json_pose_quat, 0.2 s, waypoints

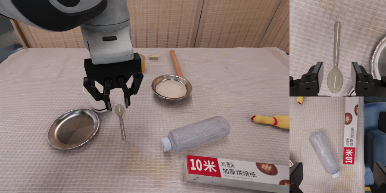R 334 -248 316, 2 2 -100, -100 0 -2, 85. L 424 40 86, -3 1 -100, -37 93 2, 35. Camera 147 -62 366, 74 8 -67, 10 -99 -1
{"right": {"position": [0.334, -0.248, 0.316], "rotation": [0.015, -0.709, 0.705, 0.000], "gripper": 0.085}, "left": {"position": [0.424, 0.040, 0.086], "rotation": [0.013, 0.187, -0.982, -0.009], "gripper": 0.035}}

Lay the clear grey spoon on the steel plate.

{"left": {"position": [0.427, 0.040, 0.080], "rotation": [0.001, 0.162, -0.987, -0.002]}}
